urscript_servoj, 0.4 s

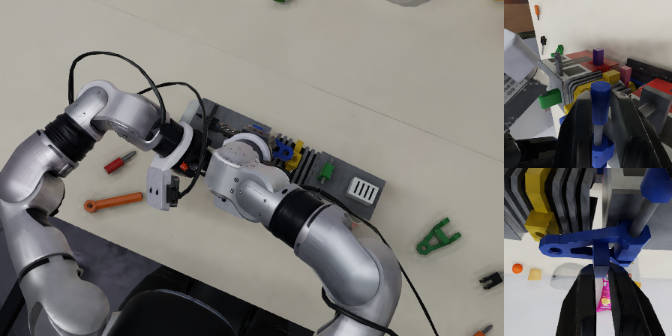R joints -124 -24 101 6 -8 -2 67, 333 37 174, 55 -6 -83, 3 100 -5, 10. L joints -61 62 -44 16 6 -72 -49, 262 65 153, -4 -76 -65, 4 65 -76, 13. Camera 105 -42 946, 23 10 -97, 40 -92 0
servoj([-2.1637, -0.4207, 1.7584, 0.1065, -0.1420, -0.0335, 1.1780]) # right
rq_move(225) # right
servoj([-1.0725, 1.0827, -0.7620, 0.2820, 0.1089, -1.2487, -0.8485]) # left
rq_move(214) # left

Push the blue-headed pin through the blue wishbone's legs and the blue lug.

rq_move(255) # right
servoj([-1.1018, 1.0478, -0.7620, 0.3519, 0.1282, -1.2567, -0.8506]) # left
rq_move(255) # left
